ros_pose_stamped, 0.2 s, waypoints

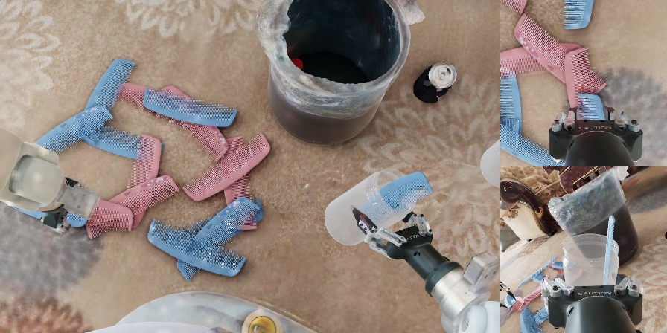R 426 -81 154, 48 79 -37, 62 -61 -50, 86. L 207 429 23, 0 5 -100, -100 -7 0, 48. Camera 107 6 1215, 26 12 -96, 41 -91 0
right_pose: {position: {x: 0.4262, y: -0.0813, z: 0.1535}, orientation: {x: -0.805, y: -0.189, z: -0.394, w: 0.401}}
right_gripper: {position: 0.0859}
left_pose: {position: {x: 0.2065, y: 0.4289, z: 0.0235}, orientation: {x: -0.732, y: 0.681, z: 0.017, w: 0.018}}
left_gripper: {position: 0.0476}

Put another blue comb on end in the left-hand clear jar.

right_pose: {position: {x: 0.4261, y: -0.0814, z: 0.1534}, orientation: {x: -0.805, y: -0.188, z: -0.394, w: 0.401}}
right_gripper: {position: 0.0447}
left_pose: {position: {x: 0.2060, y: 0.4288, z: 0.0336}, orientation: {x: -0.732, y: 0.681, z: 0.017, w: 0.017}}
left_gripper: {position: 0.0030}
